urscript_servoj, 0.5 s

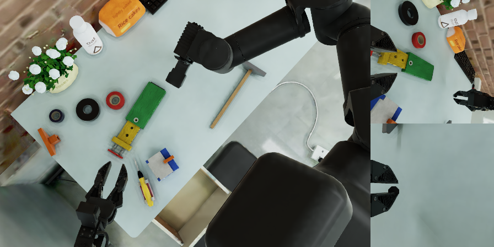R joints -65 -51 96 -107 35 54 83, 442 -310 76, 7 -37 -93, 98 21 0, 16. L joints -48 81 -95 -119 49 -10 -6, 357 152 137, 47 -75 -47, -85 -53 0, 37. Camera 199 22 998, 11 -12 -99, -73 -69 0
servoj([-1.1386, -0.8910, 1.6801, -1.8692, 0.6050, 0.9434, 1.4537]) # right
rq_move(216) # right
servoj([-0.8417, 1.4181, -1.6623, -2.0693, 0.8532, -0.1763, -0.0987]) # left
rq_move(168) # left

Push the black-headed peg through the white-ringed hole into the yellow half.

servoj([-1.1110, -0.8563, 1.5655, -1.8818, 0.4667, 0.9019, 1.4107]) # right
rq_move(255) # right
rq_move(170) # left
